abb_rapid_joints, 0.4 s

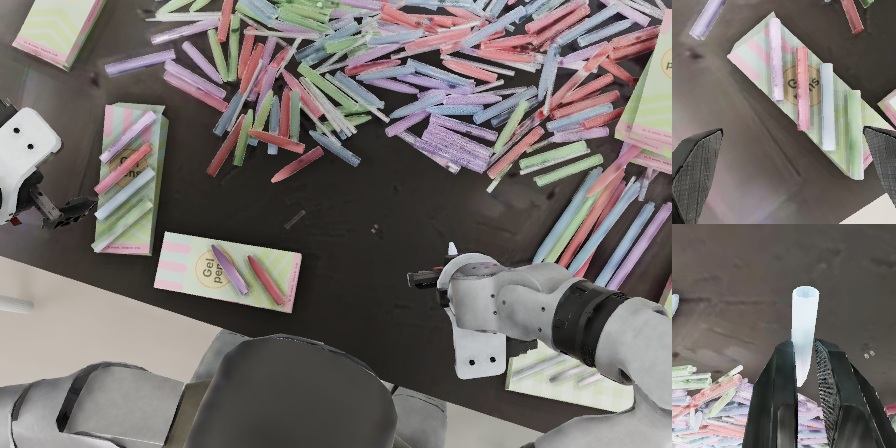R joints -115 -59 123 -33 -36 -19 38, 215 -98 68, 19 8 -98, -45 89 -1, 10. L joints 26 62 47 -19 -18 52 -70, 188 324 100, 48 -28 -83, -49 -87 1, 82. Camera 92 -3 951, 15 5 -99, 32 -95 0
T_ROB_R: MoveAbsJ [-115.3,-59.4,123.1,-32.7,-35.8,-18.6,37.7], vmax, fine, tool0;
T_ROB_R: g_MoveTo 10.2;
T_ROB_L: MoveAbsJ [25.5,62.2,46.7,-18.6,-18.1,51.7,-70.1], vmax, fine, tool0;
T_ROB_L: g_MoveTo 81.6;

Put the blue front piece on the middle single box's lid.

T_ROB_R: MoveAbsJ [-115.5,-46.6,116.1,-35.0,-29.3,-10.3,43.8], vmax, fine, tool0;
T_ROB_R: g_MoveTo 0.0;
T_ROB_L: g_MoveTo 82.1;
